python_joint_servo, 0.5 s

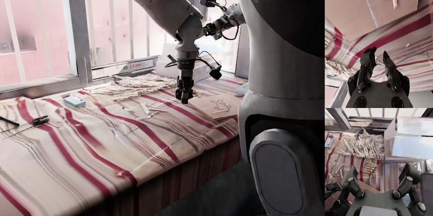R joints -89 -80 94 -127 -76 -3 63, 459 -243 224, 82 13 -56, 14 -99 -3, 121. L joints 3 -83 27 -86 37 -35 -51, 315 -3 52, 0 -1 -100, -80 61 0, 17. Camera -286 621 397, 69 -60 -40, -65 -76 1
right.servo_j([-1.555, -1.401, 1.635, -2.216, -1.327, -0.049, 1.095])
right.gripper.move(0.121)
left.servo_j([0.047, -1.456, 0.476, -1.507, 0.644, -0.616, -0.890])
left.gripper.move(0.017)

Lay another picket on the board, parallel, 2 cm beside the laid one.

left.servo_j([0.012, -1.382, 0.505, -1.446, 0.917, -0.828, -0.619])
left.gripper.move(0.018)
